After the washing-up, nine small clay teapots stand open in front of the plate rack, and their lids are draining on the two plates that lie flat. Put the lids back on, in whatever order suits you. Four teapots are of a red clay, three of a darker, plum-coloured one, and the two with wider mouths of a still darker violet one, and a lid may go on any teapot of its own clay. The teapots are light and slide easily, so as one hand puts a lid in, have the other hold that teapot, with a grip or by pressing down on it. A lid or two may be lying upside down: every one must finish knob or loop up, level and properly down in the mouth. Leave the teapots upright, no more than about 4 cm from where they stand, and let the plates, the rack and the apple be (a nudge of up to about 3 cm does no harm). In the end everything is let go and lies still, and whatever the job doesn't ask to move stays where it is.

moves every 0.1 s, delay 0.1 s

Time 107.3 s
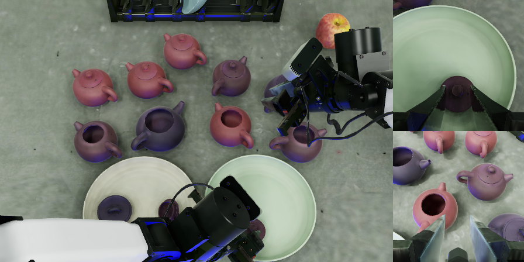C558 R532654362440568543559501581026 L524672310558572538558496418026

L503507502
L501504501
L501503501
L500503500
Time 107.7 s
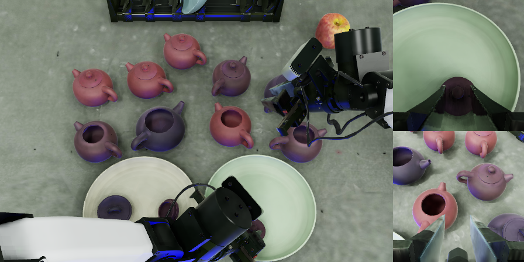C558 R532654362440568543559501581026 L525674311558572538558496418026

L500503500
L500503500
L500503500
hold
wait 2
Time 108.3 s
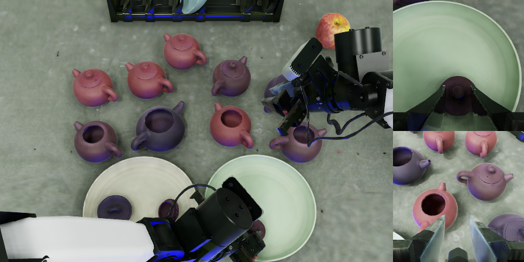C558 R532654362440568543559501581026 L525674311558572538558496418026

hold
L500500500499500500475
L500500500499500500475
L499501500499500500488
L499501499500500501489
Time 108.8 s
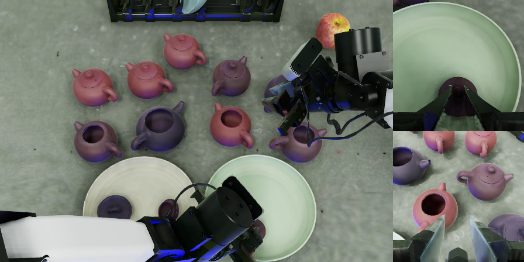C558 R532654362440568543559501581026 L525674311558572537558496418012

L500500500500500500489
L499501500500500500489
L500493499501500499490
L500484500502500497490
L497472501503500494490
L496464503504499492490
R488500497 L486466508502500495490
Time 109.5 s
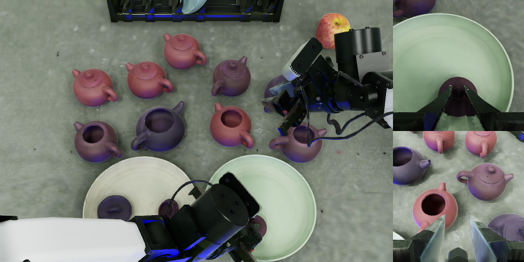C558 R532654362440568543559501581026 L525668311561569539558495418012

R477501493 L477472511500500499490
R472501492 L473478510499501502490
R474500495 L470485511499501504490
R474500496 L468490511499502503490
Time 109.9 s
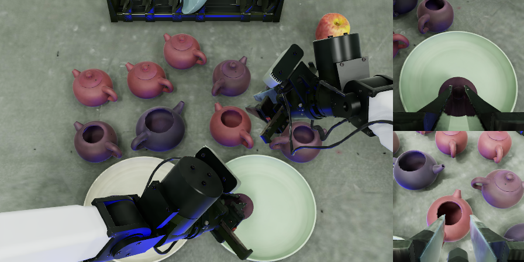C558 R524654359439568541557501582026 L517658316562568540558494419012

R472501495500502499500 L466491514499501503490
R473501494 L466493514499501503490
R473502495 L465494513499502502490
R473502496 L465495512499502502490
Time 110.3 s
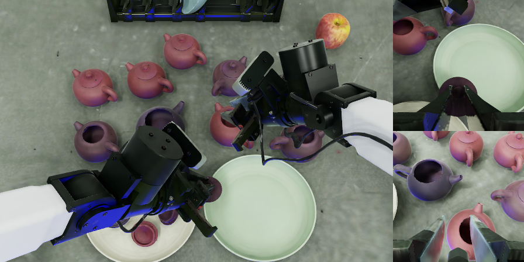C558 R513655356440569541557501582026 L504655322559571539559495420012

R472502496 L466496512499502502490
R472502496500503499500 L466497513500502503490
R472501496 L466498513500502503490
R472501496 L466498513499503502490
